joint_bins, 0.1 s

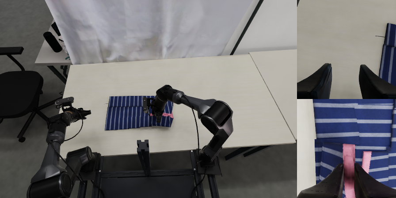R joints 43 99 -65 9 54 -50, 233 -57 93, 1 18 -98, 100 -5 0, 11. L joints 16 52 -27 -5 36 9, 219 352 173, 57 9 -82, 15 -99 0, 37. Camera -175 -18 939, 51 0 -86, -4 -100 -2

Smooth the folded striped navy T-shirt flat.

128 126 119 119 131 129 0 128 128 128 128 128 128 98
